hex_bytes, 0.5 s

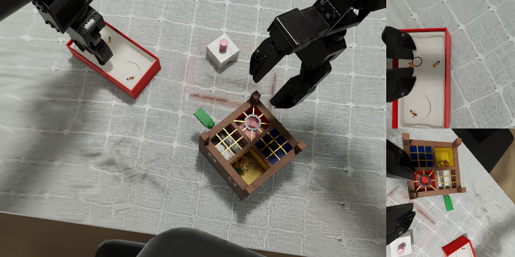R 131 703 265, -41 87 -27, -55 1 84, 41. L -210 818 391, -1 100 0, 80 1 -60, 14. Camera 867, 0 97 26, 100 0 0

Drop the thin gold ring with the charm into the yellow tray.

7BB84F7EC8968396E57E07FF805800800800800E83
